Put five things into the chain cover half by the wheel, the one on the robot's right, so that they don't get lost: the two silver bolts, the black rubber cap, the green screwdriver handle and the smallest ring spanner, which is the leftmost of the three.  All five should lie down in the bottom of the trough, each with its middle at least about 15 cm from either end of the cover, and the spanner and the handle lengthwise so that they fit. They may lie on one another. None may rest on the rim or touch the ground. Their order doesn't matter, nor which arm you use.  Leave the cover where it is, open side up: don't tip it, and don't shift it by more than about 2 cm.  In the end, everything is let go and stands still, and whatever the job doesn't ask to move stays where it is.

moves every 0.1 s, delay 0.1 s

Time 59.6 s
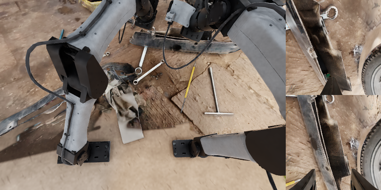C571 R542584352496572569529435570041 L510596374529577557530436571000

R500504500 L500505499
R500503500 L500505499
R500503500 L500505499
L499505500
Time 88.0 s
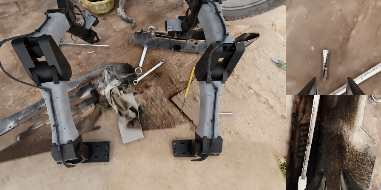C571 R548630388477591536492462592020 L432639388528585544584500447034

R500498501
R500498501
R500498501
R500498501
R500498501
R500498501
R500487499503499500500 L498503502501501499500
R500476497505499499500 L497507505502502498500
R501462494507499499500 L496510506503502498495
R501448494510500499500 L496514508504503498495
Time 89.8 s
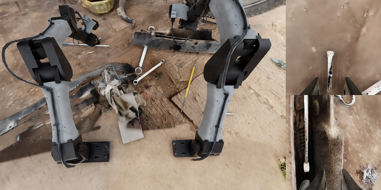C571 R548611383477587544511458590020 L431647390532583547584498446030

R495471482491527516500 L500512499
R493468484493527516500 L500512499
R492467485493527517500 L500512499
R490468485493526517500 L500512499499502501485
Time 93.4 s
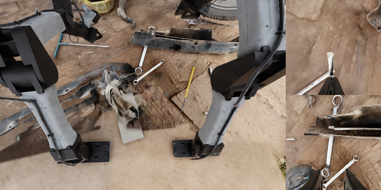C571 R536582364465584542590542492027 L447624377547573550579490440004

R498498497 L541436498522503491498
R499498497 L542434501524503490498
R499498497 L541436501525502489498
R499498497 L542441501525502489498
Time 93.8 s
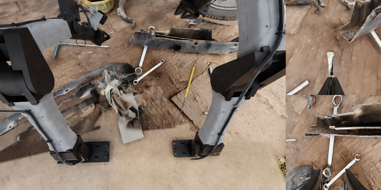C571 R536582364464584541590543491027 L461618371555563555576490436004

R499498498 L542443502525502489498
L543442503525502489498
L544442502525502489498
L544441502526502489498
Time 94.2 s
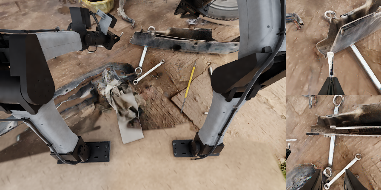C571 R536581364464584542590543491027 L473617368561554558573489433004

L543441502526501488498
L542441502526501488498
L540441501526500488498
L539440502526499488498
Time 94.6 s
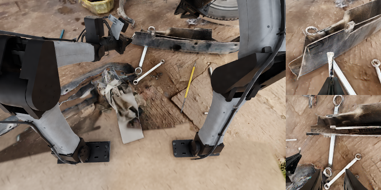C571 R536581364464584542590543491027 L488615364569541560569490428004

L539441502525498488498
L538443502525497488498
L537448501524497487498
L537455500522497487498
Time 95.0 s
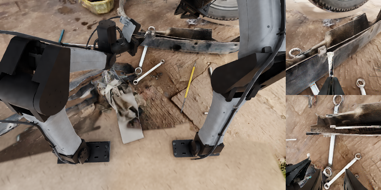C571 R536581363464584541590543491027 L503608360575526561564494424004

L536462501520496487498
L533469501518496488498
L529469503515495489498
L523466506514495490498
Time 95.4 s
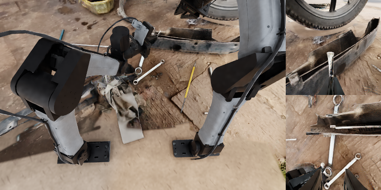C571 R536581363464584541590543491027 L518604356579513560561498420004

L518462510513494491498
L512460513513494491498
L510458515512493492498
L508460515511494493498
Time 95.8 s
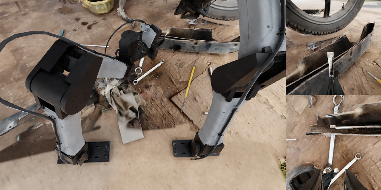C571 R536581363464584541590543491027 L525603355580508560560499420004

L507462515509494494498
L506465514508494494498
L505469514507494495498
L506472513506494495498
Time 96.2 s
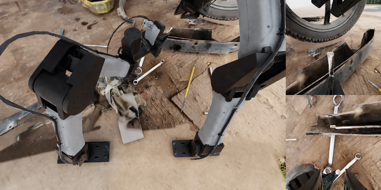C571 R536581363464584541590543491027 L528599356579504561561501420004

L506474513505495496498
L503476512504495496498
L501478512504495496498
L499480511504495496498
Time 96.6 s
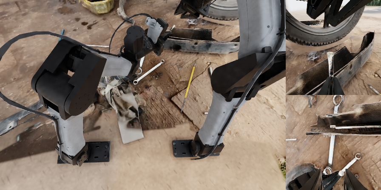C571 R536581363464584541590543491027 L530597357579502561561502420004

L499480511504495496498
L499479511504495496498
L499479511504495496498
L499481508504495497498
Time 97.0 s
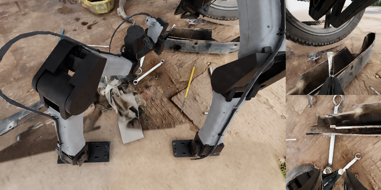C571 R536581363464584541590543491027 L530596358579501562562502421004

L498488505503497498498
L499493502
L499493501
L499494500
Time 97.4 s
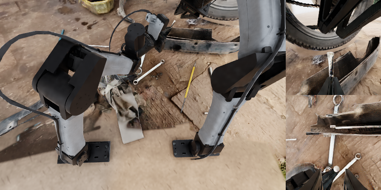C571 R536581363464584541590543491027 L530594360577499564564502423004

L499495500
L500495500
L500495500
L500495499
L500496499
L500497499
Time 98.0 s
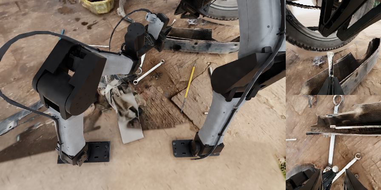C571 R536581363464584541590543491027 L530593360576498564564502424004

L500498499
hold
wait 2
R497505500
R496509500
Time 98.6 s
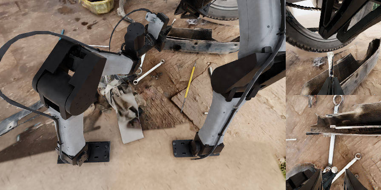C571 R536581363464584541590543491027 L530593360576498564564503424004

R495512500
R496503503504500500500
R497496506506500500495
R498493507507501501495
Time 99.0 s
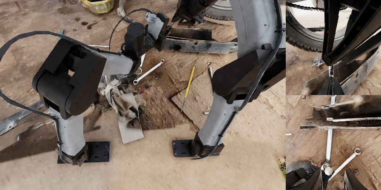C571 R534587361464586536590542490026 L530593360576498564564503424004

R497496506506501500500
R497500504505501500500
R496499505505501500500
R499497505505501500500
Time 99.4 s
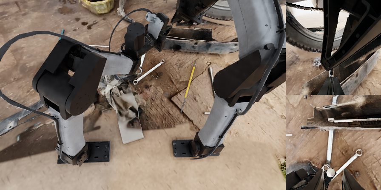C571 R533589361464586537590542490023 L530593360576498564564503424004

R500493506506501500500
R502492506506502500500
R502492505505502500500
R502492505505502500500
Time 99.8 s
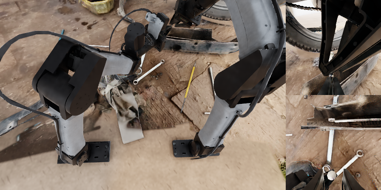C571 R532589362463585538590543491023 L530593360576498564564503424004

R502493505504501500500
R502494504504501499500
R502496503503501499477
R501498502502501499477
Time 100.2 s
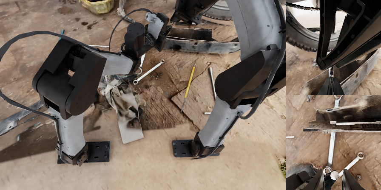C571 R533588362464584540590543492015 L530592360576498564565503424004

R500499501500500500492
hold
hold
hold
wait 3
